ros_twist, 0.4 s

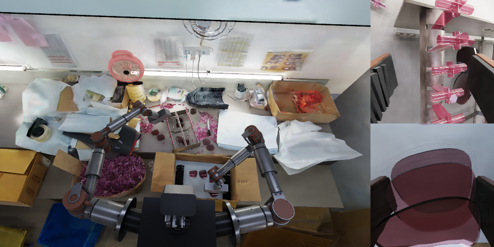R 195 -225 59, 3 -1 -100, -4 -100 1, 57. L 676 137 207, 39 -35 -85, 28 -84 47, 55. Camera -94 -12 1430, 52 0 -86, 4 -100 2

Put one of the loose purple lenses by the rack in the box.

right_twist: {linear: {x: 0.000, y: 0.001, z: 0.000}, angular: {x: 0.01, y: 0.00, z: 0.01}}
right_gripper: {position: 0.072}
left_twist: {linear: {x: -0.017, y: 0.018, z: 0.032}, angular: {x: 0.00, y: 0.00, z: -0.02}}
left_gripper: {position: 0.072}
